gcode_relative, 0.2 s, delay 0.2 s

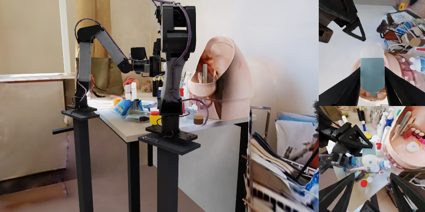R 184 -140 284, 56 43 -70, 61 -80 0, 76. L 248 -78 246, 16 -99 3, -5 -4 -100, 43. Camera -655 -873 305, 71 67 -20, 69 -73 0

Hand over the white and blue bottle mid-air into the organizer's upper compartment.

T1 G91 G1 X0.0 Y0.0 Z0.0 A0.0 B0.0 C0.0 S75.4
T2 G91 G1 X-0.2 Y0.0 Z0.2 A0.0 B0.0 C0.0 S28.6
